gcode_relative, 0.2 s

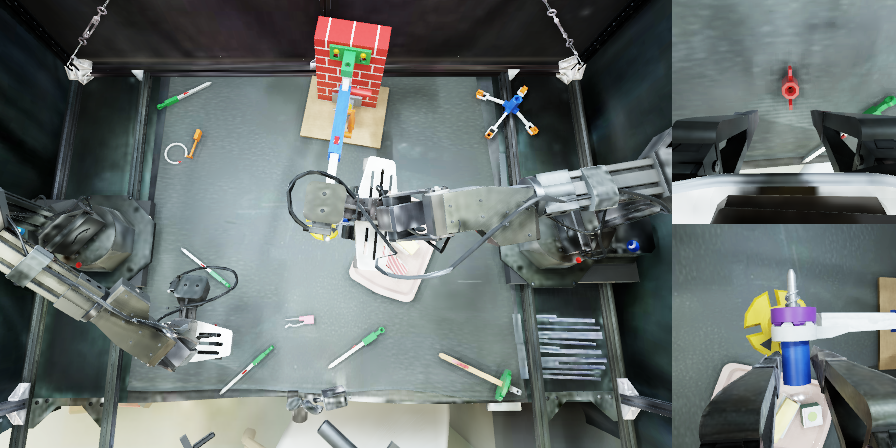R -6 -28 269, 22 48 -85, 97 -12 19, 18. L -207 235 64, -1 -1 -100, -6 -100 1, 44. Camera -165 -10 877, 23 -1 -97, -1 -100 1

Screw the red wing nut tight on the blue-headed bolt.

T1 G91 G1 X0.0 Y0.0 Z0.0 A0.0 B0.0 C0.0 S0.0
T2 G91 G1 X0.6 Y-0.4 Z-2.0 A0.3 B0.3 C0.3 S43.9
